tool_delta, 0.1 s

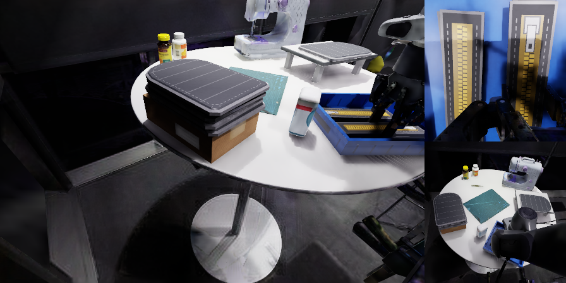R 380 244 370, -1 100 0, 5 0 -100, 43. Camera 273, 2 63 78, 100 -4 0

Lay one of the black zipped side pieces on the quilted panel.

R500500500500500500460
